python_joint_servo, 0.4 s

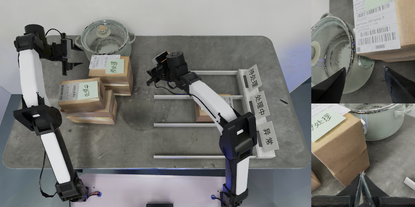R joints 30 119 100 -16 -22 -2, 487 40 181, 47 70 -55, 73 -65 -21, 0. L joints 15 138 152 -81 40 107, 537 336 210, 43 -56 -71, -86 0 -52, 50. Camera -15 0 902, 44 1 -90, 3 -100 0
right.servo_j([0.520, 2.070, 1.738, -0.272, -0.384, -0.043])
right.gripper.move(0.000)
left.servo_j([0.265, 2.406, 2.646, -1.405, 0.698, 1.868])
left.gripper.move(0.050)

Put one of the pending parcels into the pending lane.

right.servo_j([0.543, 2.135, 1.855, -0.337, -0.365, -0.021])
left.servo_j([0.374, 2.385, 2.523, -1.459, 0.771, 2.025])
